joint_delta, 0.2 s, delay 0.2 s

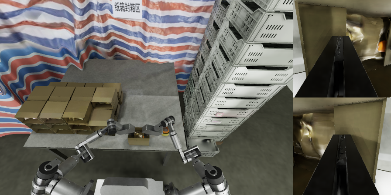R joints 144 -95 -87 -77 31 104 39, 421 -60 130, 13 42 -90, 0 -91 -42, 0. L joints 35 95 -59 -85 -41 91 -72, 421 53 132, 13 -42 -90, 1 -90 43, 0. Camera -76 -65 1245, 62 1 -78, 3 -100 1

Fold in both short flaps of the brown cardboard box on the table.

R518501505496502525507500 L482493504496483513485500
